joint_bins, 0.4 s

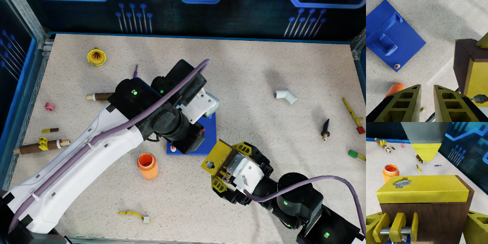R joints 47 52 27 5 -1 -20, 228 -62 197, 63 70 -34, 78 -55 32, 76. L joints -41 100 103 -72 12 -2, 277 21 226, 13 -37 -92, -67 -72 20, 13. Camera 34 34 826, 43 1 -90, 4 -100 1

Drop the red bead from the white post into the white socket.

128 128 128 128 128 128 96 137 127 85 165 120 143 36
